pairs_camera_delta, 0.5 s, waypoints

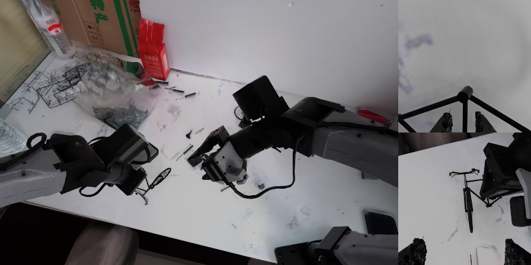R 3 76 447, -79 47 38, -55 -82 -13, 54. L -178 123 562, 9 30 95, 79 56 -25, 18. Camera 576, 7 -49 -87

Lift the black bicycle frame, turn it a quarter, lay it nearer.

R: grip=-1 | L: position x=+0 y=+0 z=-1 grip=-18
